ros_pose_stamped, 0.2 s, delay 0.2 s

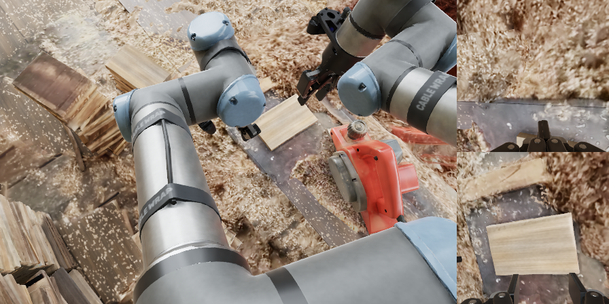R 590 58 103, -14 30 -94, 31 -89 -33, 53. L 526 213 59, -20 -22 -96, 85 45 -28, 0. Camera 194 281 811, 37 -3 -93, -9 -100 0
right_pose: {position: {x: 0.5899, y: 0.0578, z: 0.1029}, orientation: {x: -0.972, y: -0.167, z: 0.043, w: 0.161}}
right_gripper: {position: 0.0527}
left_pose: {position: {x: 0.5262, y: 0.2126, z: 0.0588}, orientation: {x: -0.503, y: -0.851, z: 0.146, w: 0.030}}
left_gripper: {position: 0.0000}

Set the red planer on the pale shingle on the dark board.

right_pose: {position: {x: 0.5878, y: 0.0609, z: 0.1135}, orientation: {x: -0.977, y: -0.157, z: 0.037, w: 0.141}}
right_gripper: {position: 0.0520}
left_pose: {position: {x: 0.5257, y: 0.2161, z: 0.0627}, orientation: {x: -0.502, y: -0.852, z: 0.148, w: 0.022}}
